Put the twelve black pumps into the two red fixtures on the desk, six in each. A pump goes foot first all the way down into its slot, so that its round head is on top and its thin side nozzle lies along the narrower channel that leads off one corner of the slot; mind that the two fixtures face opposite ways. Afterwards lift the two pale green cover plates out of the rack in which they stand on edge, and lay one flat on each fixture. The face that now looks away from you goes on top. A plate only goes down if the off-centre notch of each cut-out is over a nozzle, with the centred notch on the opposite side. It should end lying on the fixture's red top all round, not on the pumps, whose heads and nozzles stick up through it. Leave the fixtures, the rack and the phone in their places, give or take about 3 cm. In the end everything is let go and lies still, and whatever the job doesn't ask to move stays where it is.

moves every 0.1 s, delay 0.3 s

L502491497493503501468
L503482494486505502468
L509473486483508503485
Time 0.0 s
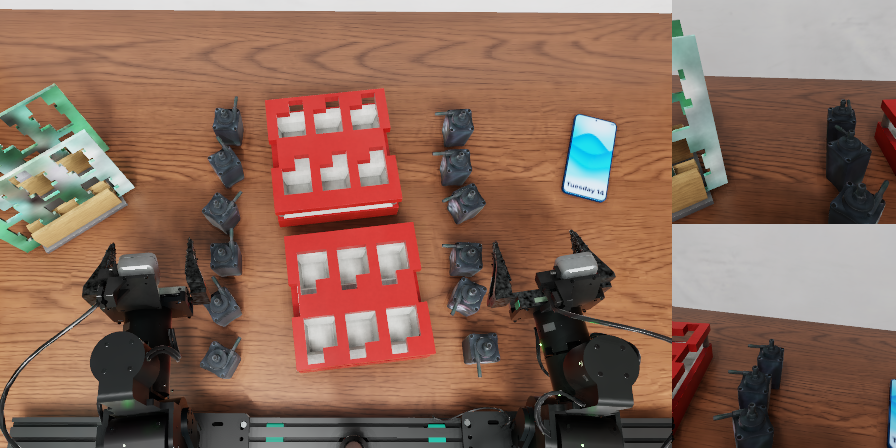C571 R564675306489502599599498511095 L438681302493508599599509506095

L516468481485511505500
L519479477485512505500
L519487476485512506500
L519492476484512506500
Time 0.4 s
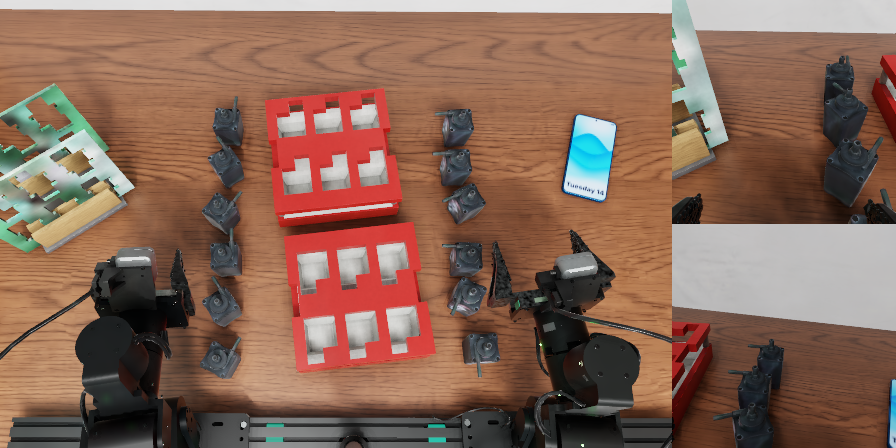C571 R564675306489502599599498511095 L440681297497534594600509500063

L517493476484512506500
L514493477483510506500
L513494477483509506500
L512495477483508506500
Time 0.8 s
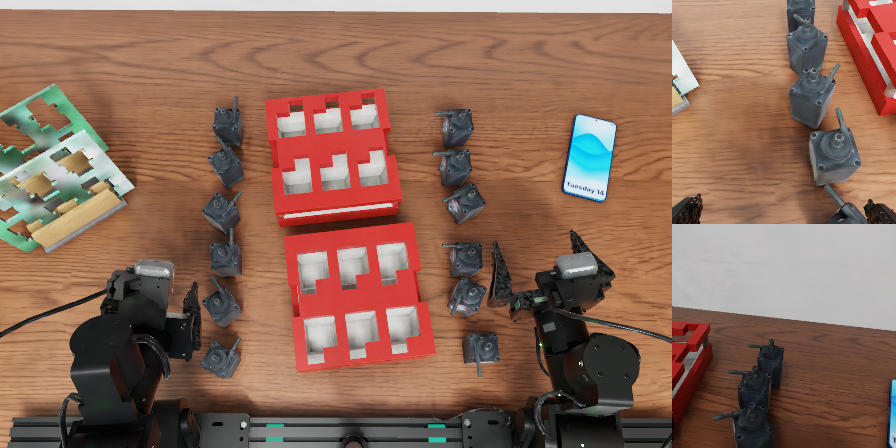C571 R564675306489502599599498511095 L447682286509557582598509484063

L509496478483505505500
L508497479483503504500
L509498479483502503500
L509503481483502503500
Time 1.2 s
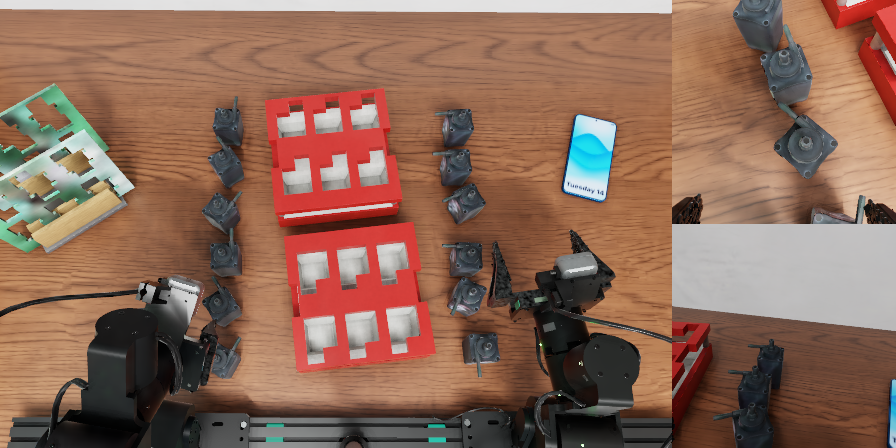C571 R564675306489502599599498511095 L452685276516577562594508466063

L509508484483502502500
L506514491483502502500
L506515495484503501500
L505516496486505500500
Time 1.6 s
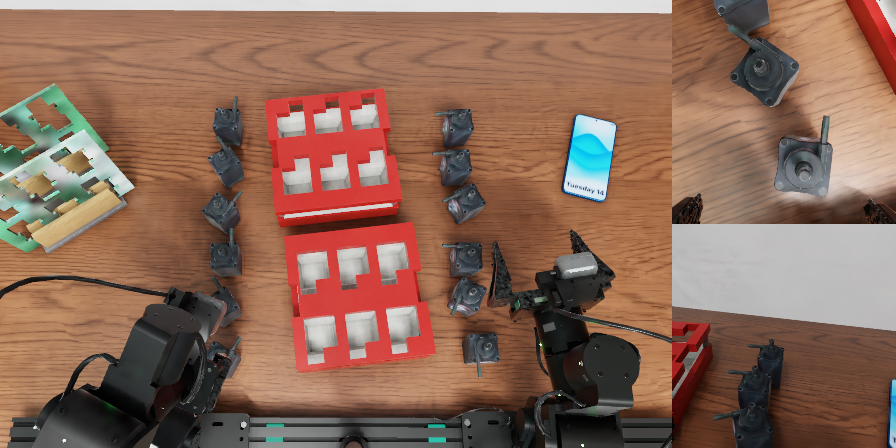C571 R564675306489502599599498511095 L455688268515589542590505458063

L505516497491505500500
L505514499495505499500
L504512500498503499500
L503511501499503499500
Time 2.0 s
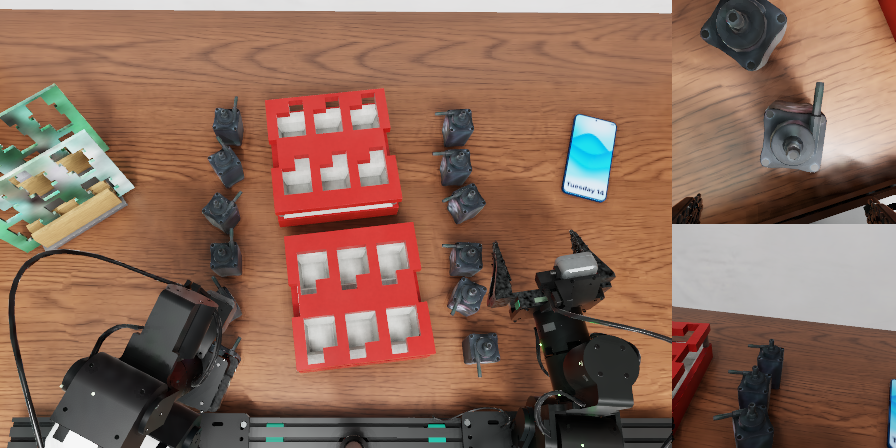C571 R564675306489502599599498511095 L456693266512596526590500457063

L502510501
L502509501
L502509501499502499500
L502508502
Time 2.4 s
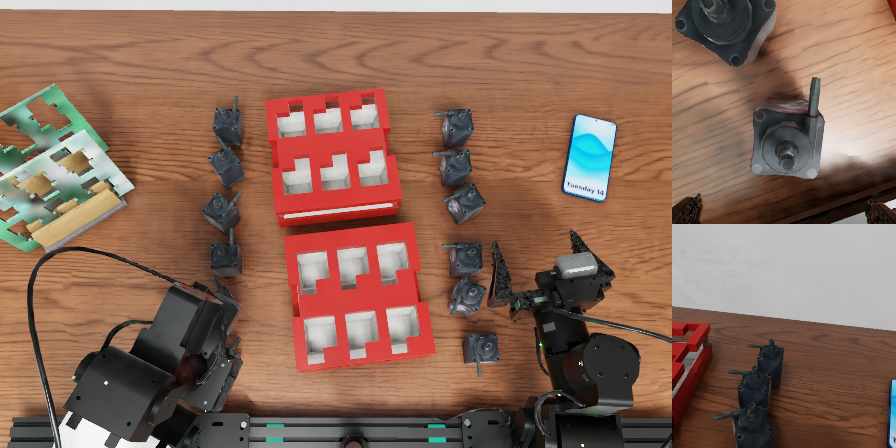C571 R564675306489502599599498511095 L456697266513597522589499455063

L502505502
L502502501
L502501502
L502501502
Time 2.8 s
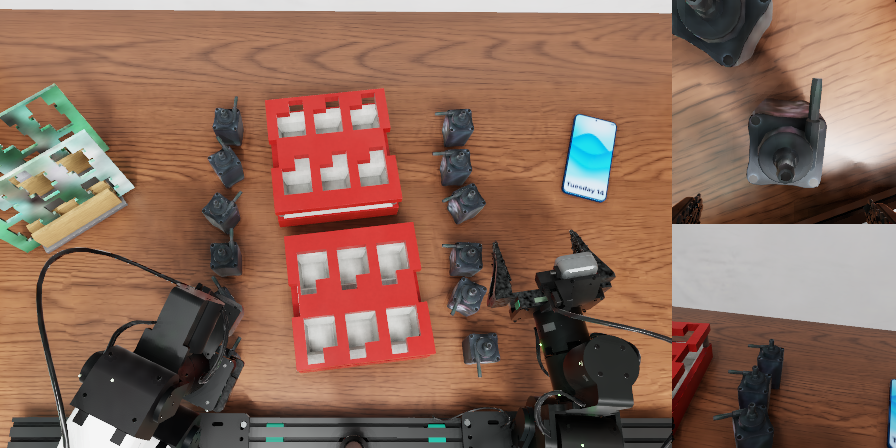C571 R564675306489502599599498511095 L456700266513597521589498454063

L502501502
hold
hold
hold
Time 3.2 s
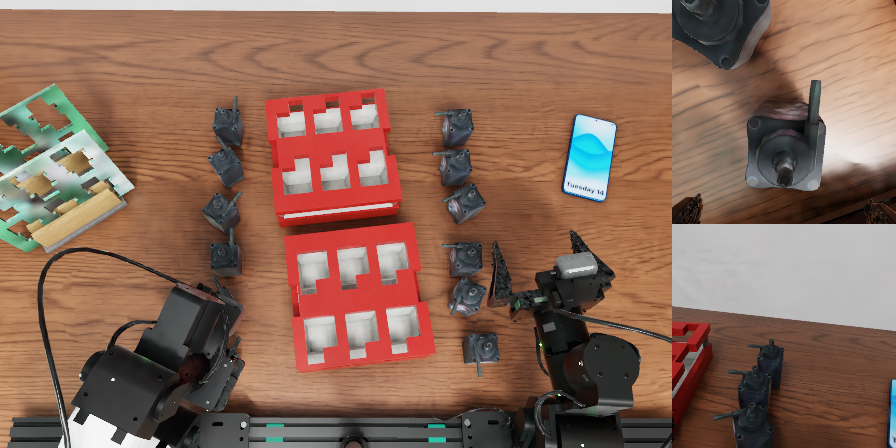C571 R564675306489502599599498511095 L457700266514597521588498453063

hold
hold
L499508497500500500512
L499515495500500500512
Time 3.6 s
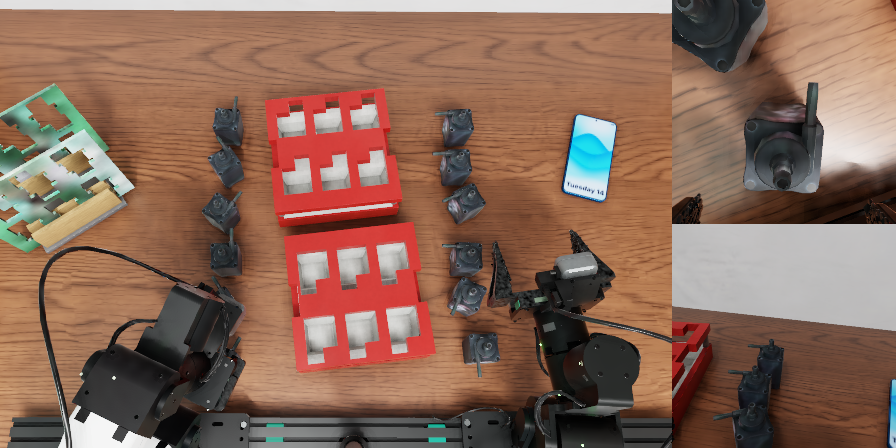C571 R564675306489502599599498511095 L457700266514597521588497453063

L498513495500500500506
L500511498
L501510500
L501510499
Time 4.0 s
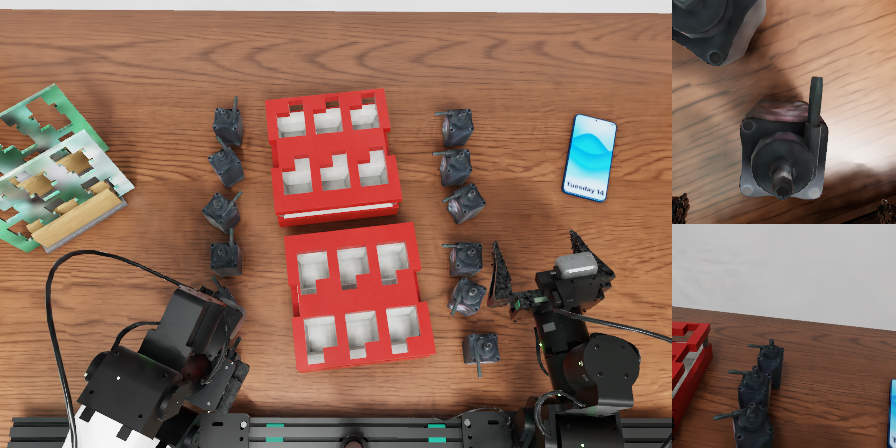C571 R564675306489502599599498511095 L456703265514597520588497453074

L500506500
L502505502
L502505504
L502506504
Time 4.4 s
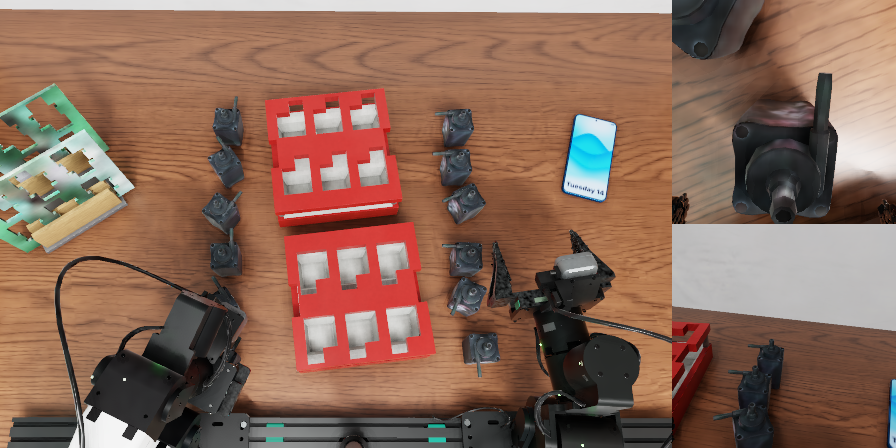C571 R564675306489502599599498511095 L456707265514597520588497453074

L502506503
L502505501
L501503500
hold
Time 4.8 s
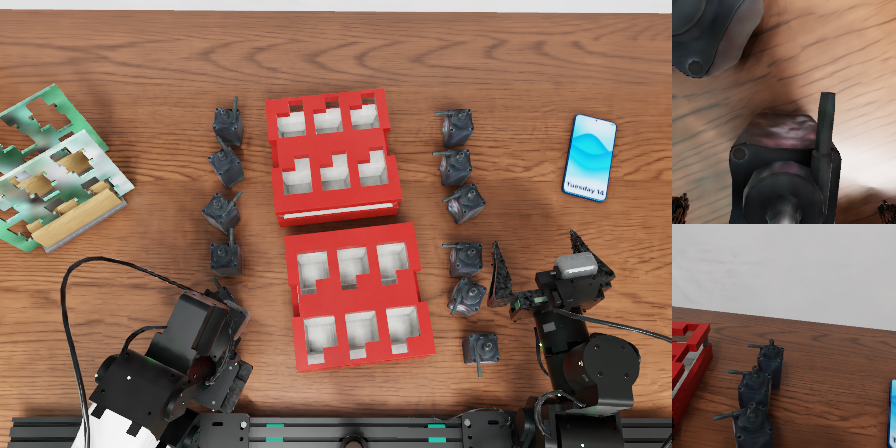C571 R564675306489502599599498511095 L457709266514597521588497453074

hold
hold
R497503508492498498468 L501500500500499500460
R494506516485496497468 L500500500500499500460
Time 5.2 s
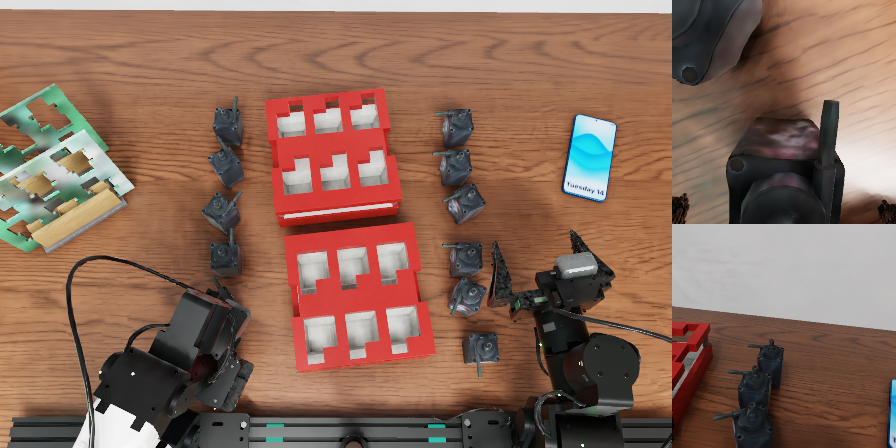C571 R564675306489502599599498511095 L457710267514597521588497453074

R491503522480495495484 L500499500500499500460
R487489524484493494500 L500498500500499500460
R486484527485492493500 L501486503502499499460
R488487527484493493500 L502473506503500499460
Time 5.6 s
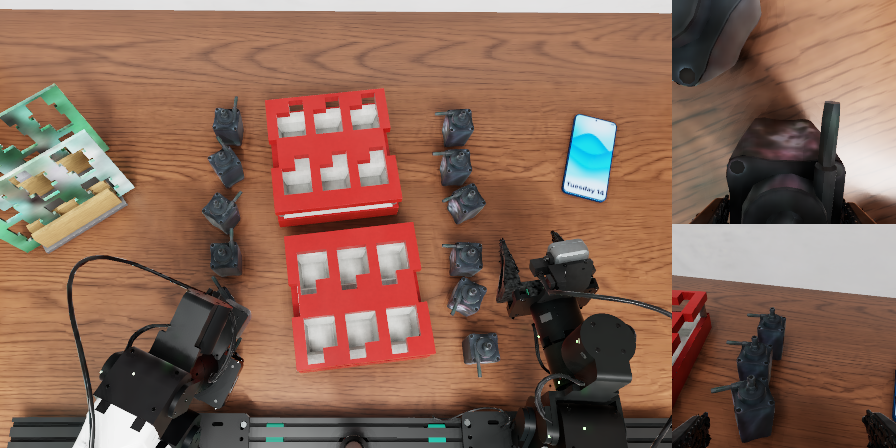C571 R563684310488523597599499513064 L457710267514597521588497453041

R489490527483493493500 L503458507504499498490
R489489528484493494500 L505448511506498497490
R492486522493495495500 L504461509505498498490
R493487520494496496500 L505462511504496498490
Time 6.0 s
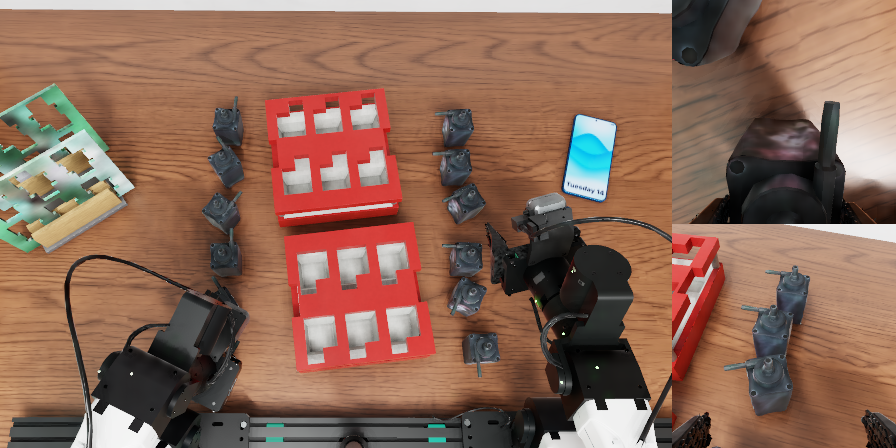C571 R559686316482548586598498521064 L457706266514597519588497453041

R493488519492496496500 L505459512503494499490
R492488522491496496500 L507454516504493499490
R492489522492496495500 L513460525504492498490
R493491522492495495500 L516469531503491499490
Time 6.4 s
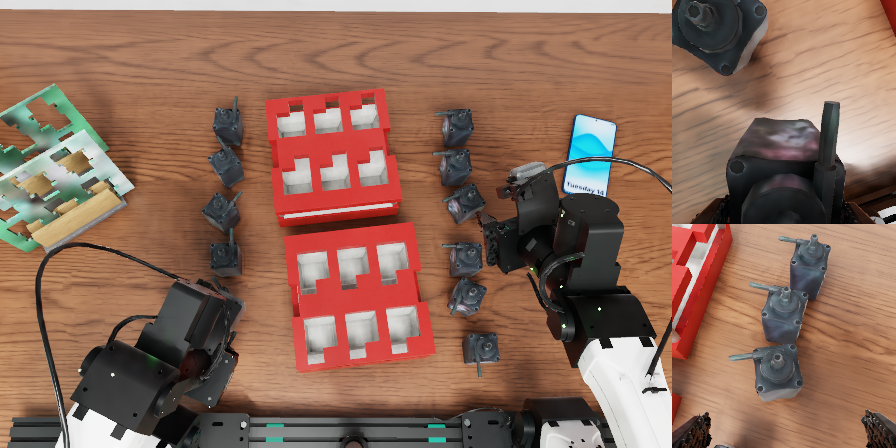C571 R557688321481562576597498526064 L458696267514597521590496456041

R493493522491495495500 L519473536503490500490
R495492518495496497500 L514477530505492499490
R494494516495496497500 L515479532506492499490
R495497515493496497500 L517481536506492499490
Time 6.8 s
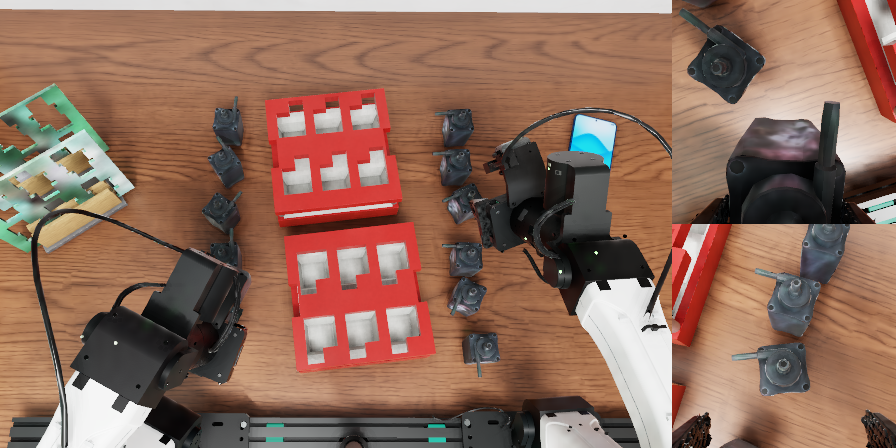C571 R555689325481574564595499530064 L462687274514597521592495461041

R494501516491496496500 L522480543506491499490
R495499515494496497500 L516483534505492499490
R496500512495496497500 L515482534505492499490
R497502510493495496500 L518480538506492499490
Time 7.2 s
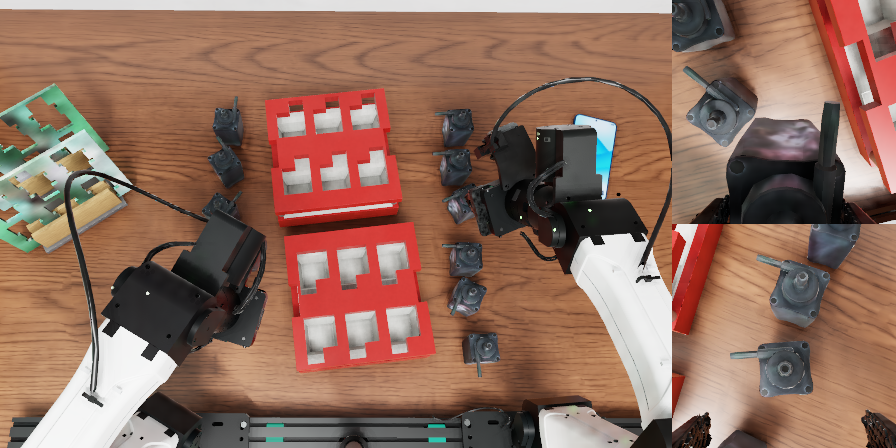C571 R554692327481582553594500533064 L468684283512597521595495468041

R496506510491495496500 L522480544506491499490
R496503511494496497500 L517483534505493499490
R497505510498497498500 L516482535505493499490
R497507509501497499500 L518480538506492499490
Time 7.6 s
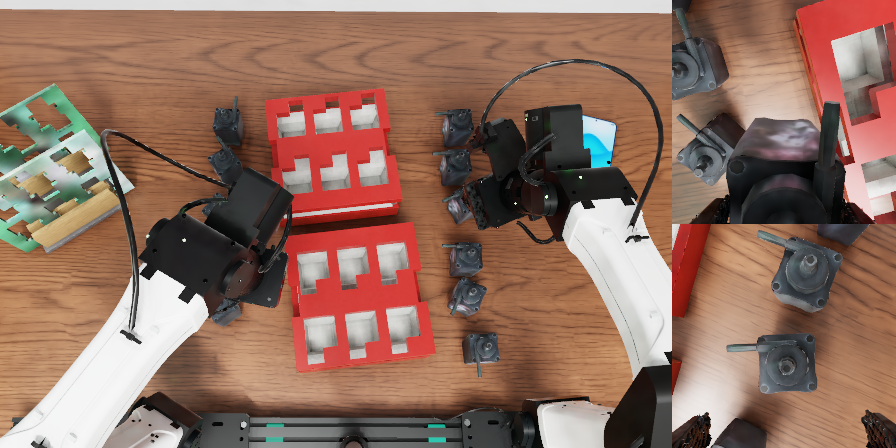C571 R554696328482589542593502536063 L474682293510597522597495476041

R497512508502498499500 L522480543505491499490
R497512506 L516483533505493499490
R498512500 L515483533505493500490
R498507500 L517482535504492500490
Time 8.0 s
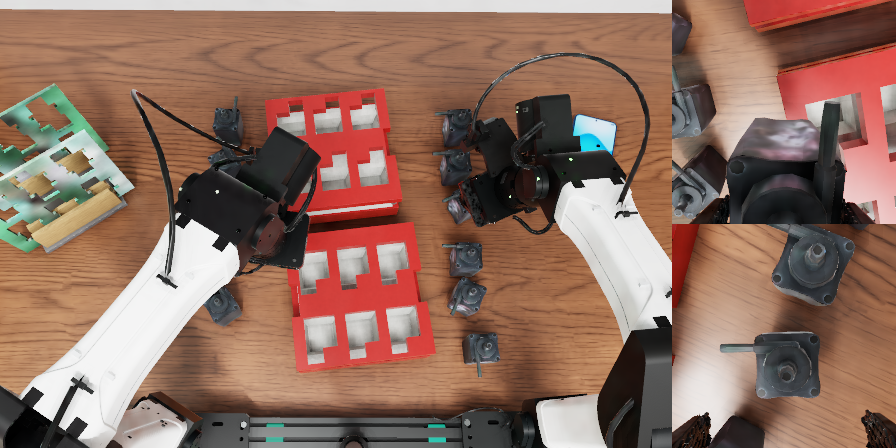C571 R554700329483591538593502537063 L481680304509597523598495483041

R498504502 L521481541504491500490
R498503502 L514485531504493500490
R498503502 L514484531504493500490
R498503502 L516482534504492500490
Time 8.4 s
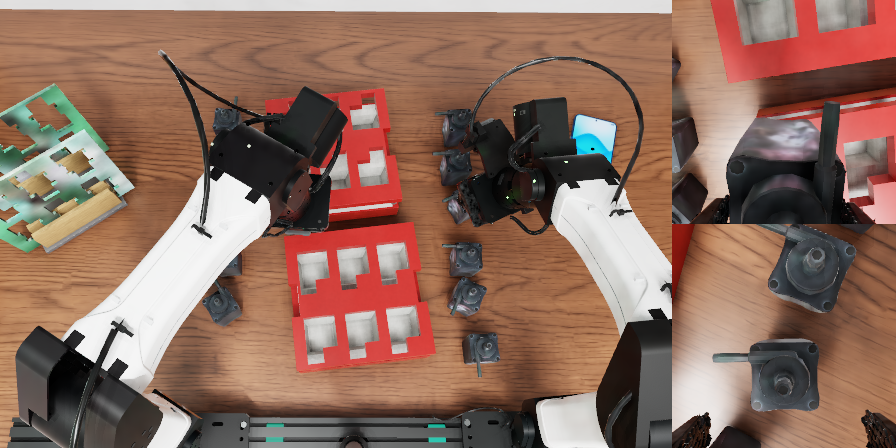C571 R554702330483591538593502538063 L488678316508597524599494491041

R498502501 L520482542505492500490
R499501501 L514486531504493500490
L511499526503493501490
L509507523502492502490
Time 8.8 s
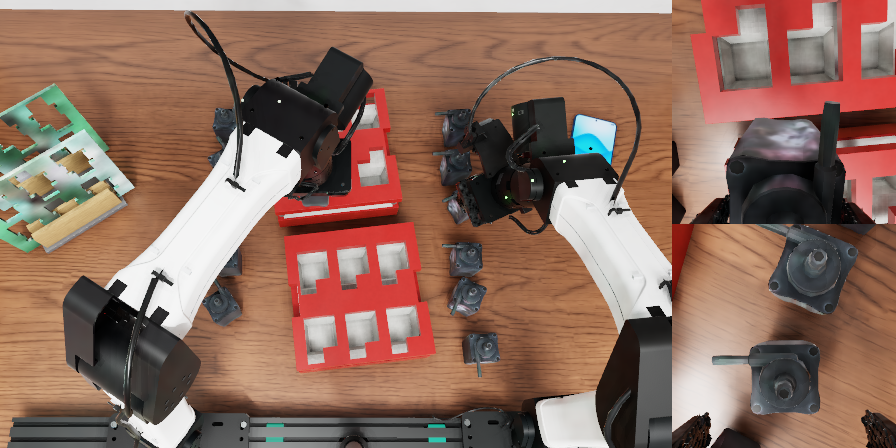C571 R553702330483591538592501538063 L494676325507597525600494497041

L509513523501492502490
L506511519501493502490
L503507513503495501490
L501503510505497500490
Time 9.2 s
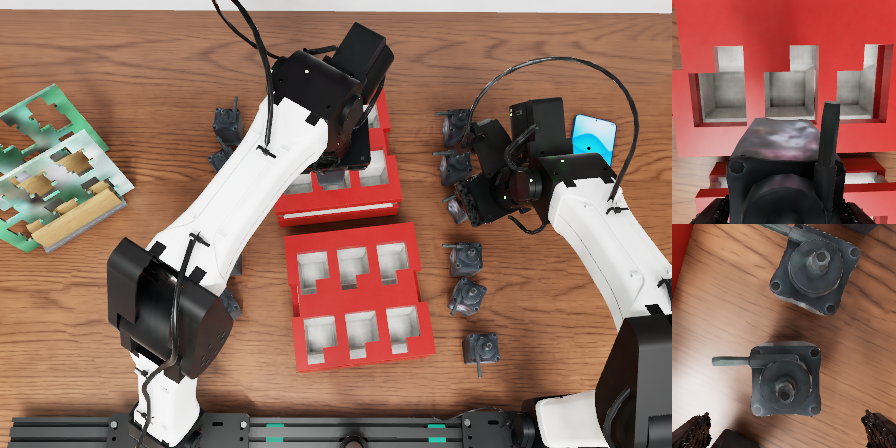C571 R553703330483591538592501539063 L498679333504597525600495504041

L500503508505498501490
L496506501502499502490
L496504502502499502490
L496502502502499502490
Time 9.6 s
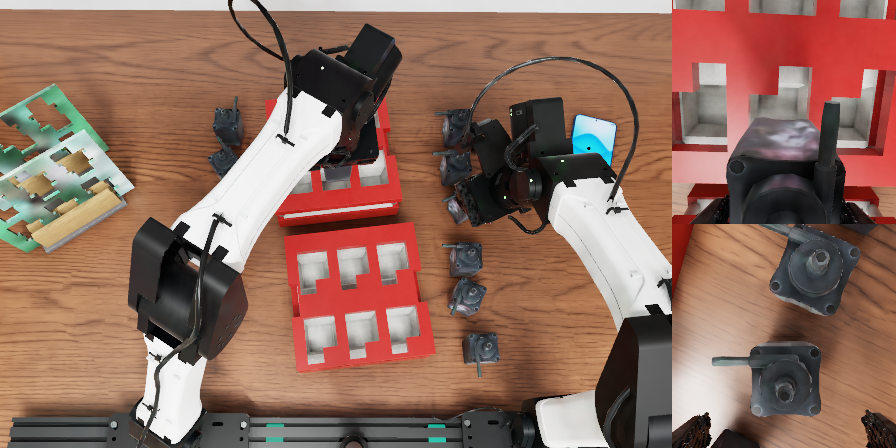C571 R553703330483591538592501539063 L500684336503597525600495508041

L497501503503499501490
L497502503503499501490
L496501502503499502490
L496496502503499501490
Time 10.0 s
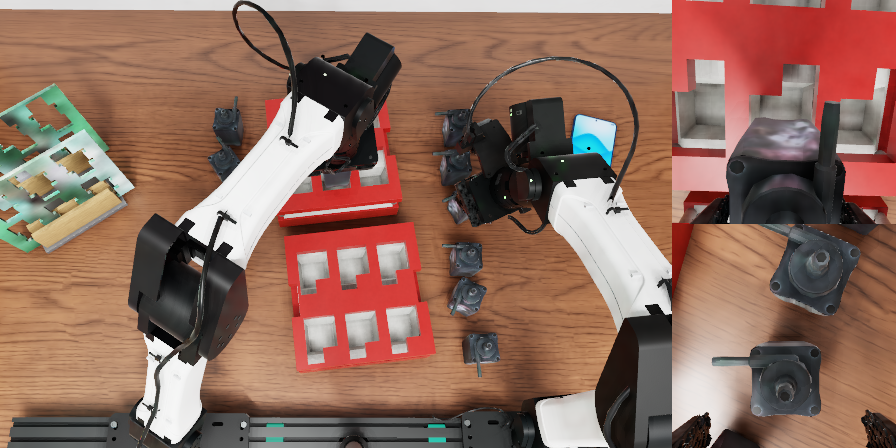C571 R553703330483591538592501539063 L500688336503597524599495509041

L497493502503500501490
L497491503503500501490
L497491503503500501490
L497491503503500501490
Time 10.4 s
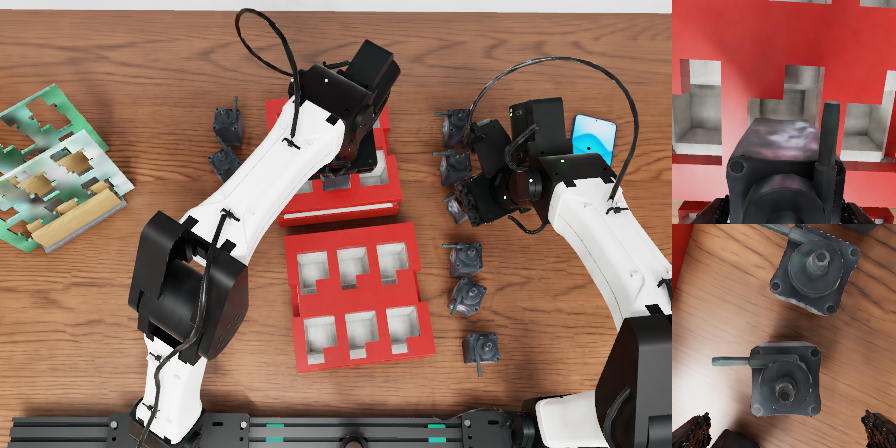C571 R553703330483591538592501539063 L500691336502597524599496510041

L497491503504500501490
L498491503503500501490
L498491502
L499491502
L500491501
L501492501
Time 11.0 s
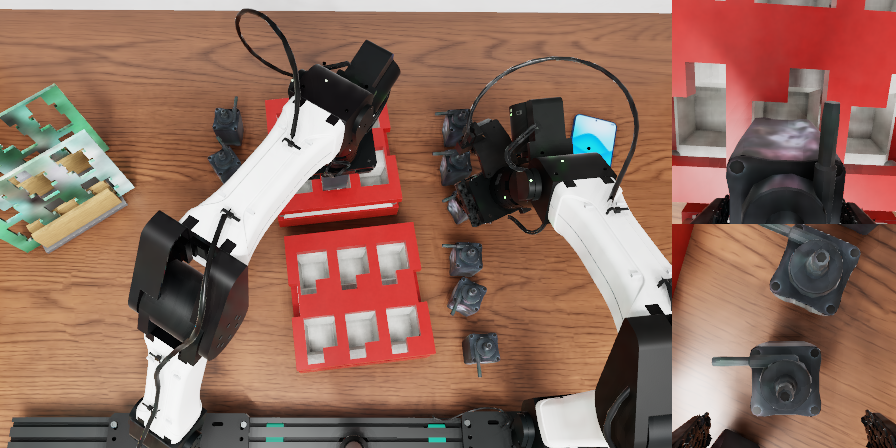C571 R553703330483591538592501539063 L500691336501597525599497510041

L501492501
L501494501
L501496501
L501497501
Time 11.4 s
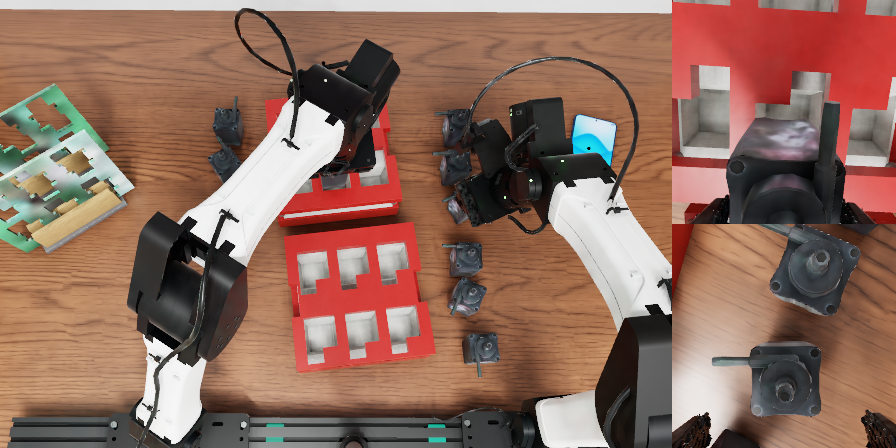C571 R553703330483591538592501539063 L499690336500597526599497510041

hold
hold
hold
hold
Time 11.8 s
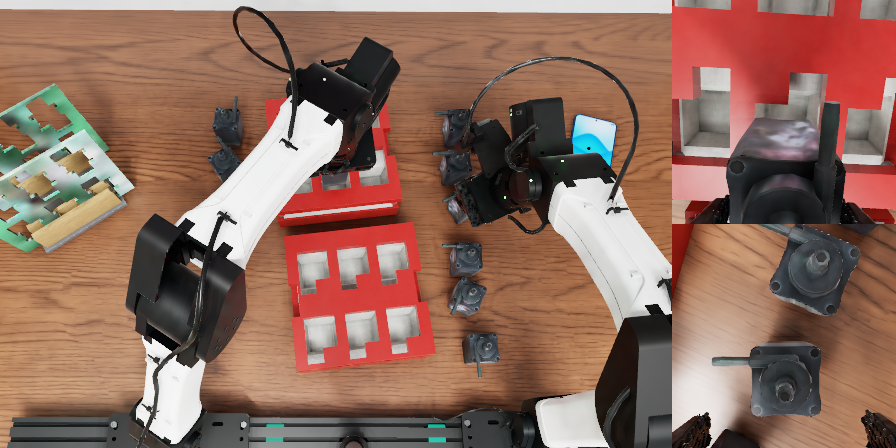C571 R553703330483591538592501539063 L499689337501596526599496510041

hold
R499509499500500500512 L501503501
R498517497500501500512 L502505502500502500490
R499519493498501500506 L502505502
R500522489496502499500 L502508502499502500490
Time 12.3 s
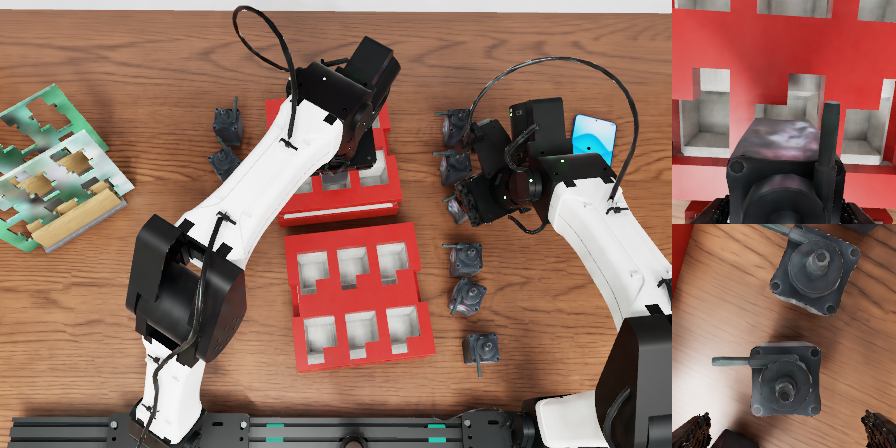C571 R553703330483591538592501539066 L500688337501596526599496510041

R501519493497502500500 L503511502
R501519493497502500500 L503513502498501501490
R502517493496502500500 L502514502
R502514494497502500500 L502515501497501501490
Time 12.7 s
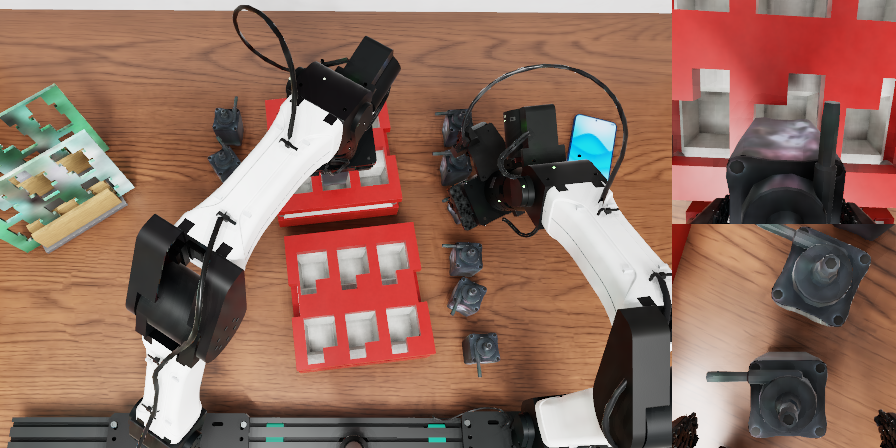C571 R552706331483590540592500540074 L500688337501596527600496509041

R502513497497502500500 L502517501497501501490
R502513497497502500500 L502518501497501501490
R502514498497502500500 L502520501496501502490
R502511498 L502521501496501502490
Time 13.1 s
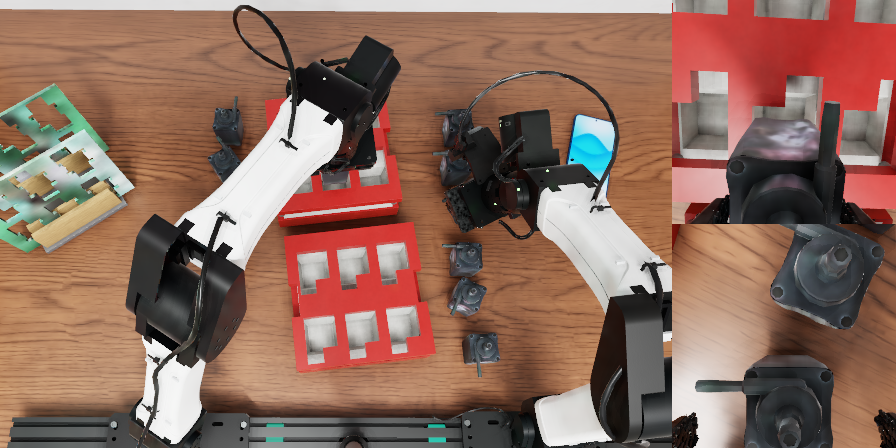C571 R552710331483590539592500540074 L500688337501596527600496509041

R502508497 L502520502496501502490
R502506496 L502521501496501502490
R502505496 L502520501496501502490
R502504496 L502520501496501502490
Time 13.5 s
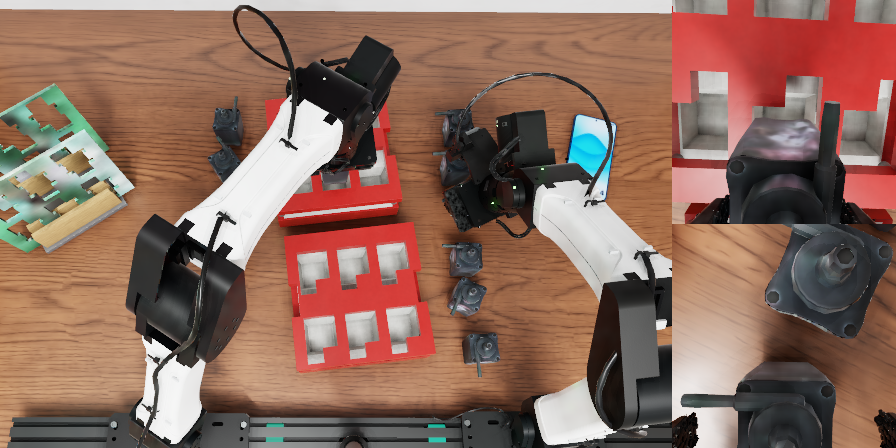C571 R552713332483591539592500540074 L500688337501596527600496509041

R502504496 L502520501496501502490
R502504496 L502517500497501501490
R502504496 L502510500
R502503497 L501504499
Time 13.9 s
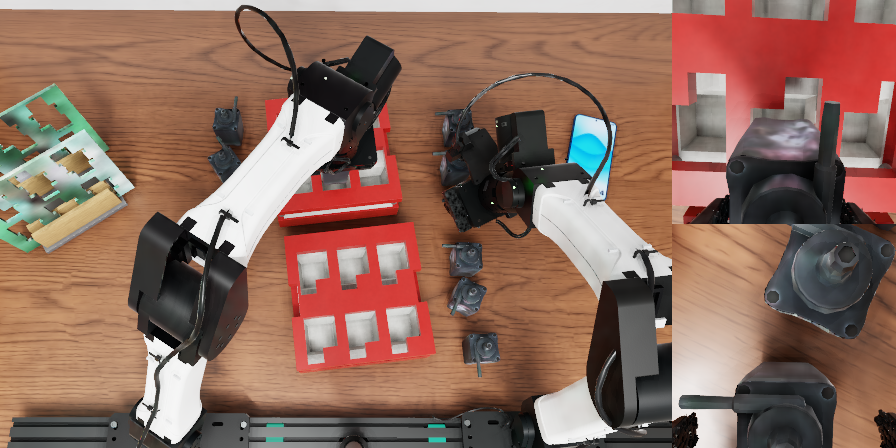C571 R552713332483591538592500540074 L500691337500597525600498509041

R501501499 L500504498
L500504498
L499504497
L499504497
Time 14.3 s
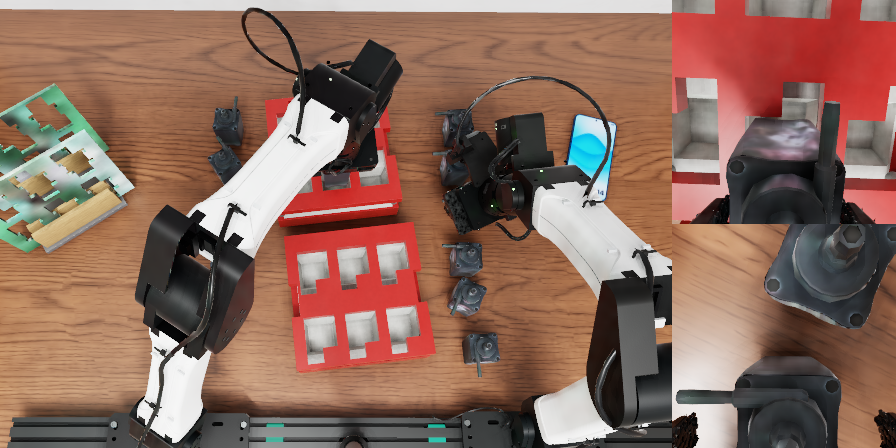C571 R552714331483591537592501539074 L500693338500597525600498508041

L499503498
hold
hold
R500500500500500500460 L498507498501500499490
